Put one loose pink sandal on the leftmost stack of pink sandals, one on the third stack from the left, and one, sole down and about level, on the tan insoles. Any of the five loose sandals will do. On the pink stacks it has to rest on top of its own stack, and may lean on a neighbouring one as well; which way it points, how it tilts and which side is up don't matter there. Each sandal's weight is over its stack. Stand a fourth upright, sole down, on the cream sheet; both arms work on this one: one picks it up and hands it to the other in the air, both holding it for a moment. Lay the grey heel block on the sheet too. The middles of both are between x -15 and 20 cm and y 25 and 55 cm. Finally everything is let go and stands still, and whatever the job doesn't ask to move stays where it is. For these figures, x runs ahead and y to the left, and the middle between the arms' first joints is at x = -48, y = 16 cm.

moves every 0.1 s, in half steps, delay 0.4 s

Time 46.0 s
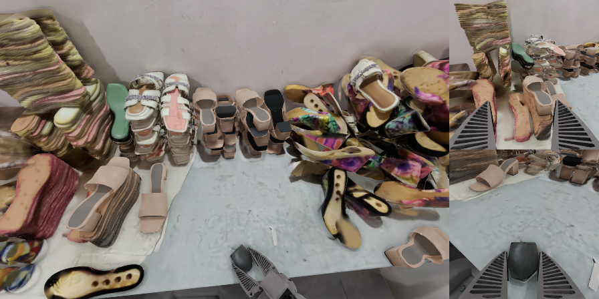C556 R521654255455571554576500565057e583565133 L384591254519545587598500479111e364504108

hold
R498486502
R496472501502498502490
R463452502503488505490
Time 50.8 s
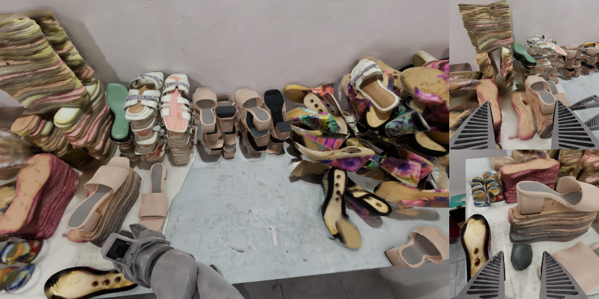C556 R434635264430568524531499595069e553586191 L381590254520546587598499478111e364503108

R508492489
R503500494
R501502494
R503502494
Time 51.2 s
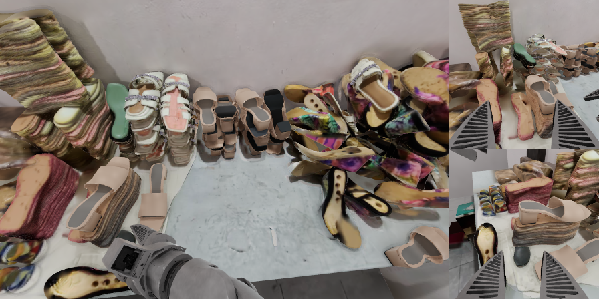C556 R442622261427564524531499595069e561585188 L381590254520546587598499478111e364503108

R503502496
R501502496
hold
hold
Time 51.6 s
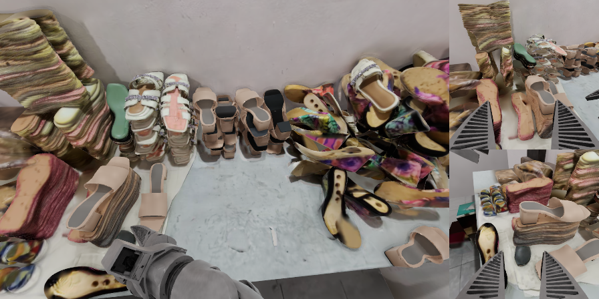C556 R442621261427565524531499595069e561584188 L381590254520546587598499478111e364503108

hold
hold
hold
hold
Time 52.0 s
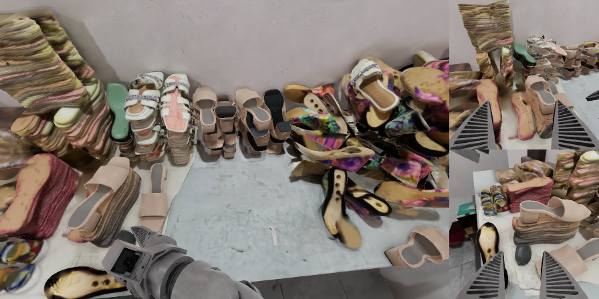C556 R443621260427565524531500595069e561584188 L381590254520546587598499478111e364503108

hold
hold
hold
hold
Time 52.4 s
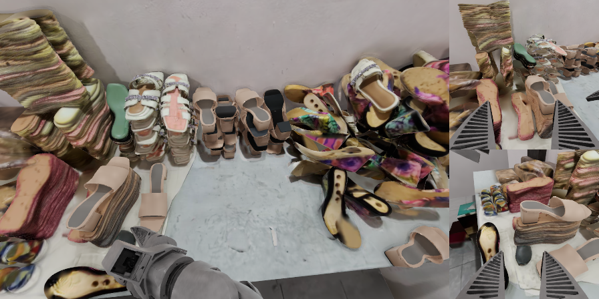C556 R443621260427565523531500595069e561584188 L381590254520546587598499478111e364503108

hold
hold
hold
hold
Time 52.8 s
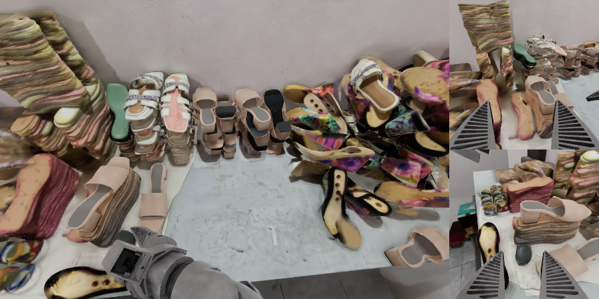C556 R443621260427565523531500595069e561584188 L381590254520546587598499478111e364503108

done
